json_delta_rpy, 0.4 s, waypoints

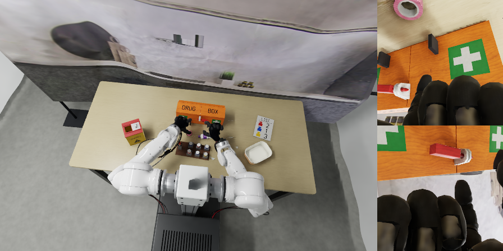R 453 -55 134, 35 72 -60, -90 7 -44, 36, tips -46 -140 187, -27 -183 188, -25 -129 97, -21 -133 86, 2 -125 79. L 457 65 99, 7 -46 -89, 100 7 4, 67, tips -62 106 201, -36 188 202, -20 121 109, -9 124 99, 0 122 84. Camera -181 10 1372, 46 3 -89, 10 -100 1

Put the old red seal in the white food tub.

{"right": {"position": {"x": 20.9, "y": -8.0, "z": -5.0}, "rotation": {"roll": -17.2, "pitch": -17.6, "yaw": 1.7}}, "left": {"position": {"x": 12.5, "y": -4.8, "z": -6.0}, "rotation": {"roll": 22.6, "pitch": 0.9, "yaw": -3.9}, "grip": 0.70, "thumb": {"thumb_x": 0.2, "thumb_y": 0.1, "thumb_z": 0.0}}}
